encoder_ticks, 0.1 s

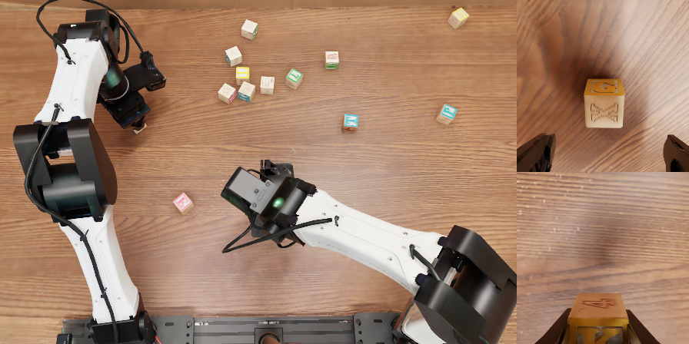R joints 54 97 63 -51 10 53, 211 -8 75, 22 0 -98, 4 -100 1, 29. L joints 6 132 112 -72 -1 54, 441 296 69, -1 0 -100, -75 -66 1, 64. Camera 16 33 895, 33 -1 -94, -1 -100 1
2665,3150,2764,1473,2161,2650,29,2114,3549,3326,1231,2041,2658,64

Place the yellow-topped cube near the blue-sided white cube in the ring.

2665,3150,2748,1496,2178,2665,18,2114,3549,3326,1231,2041,2658,64
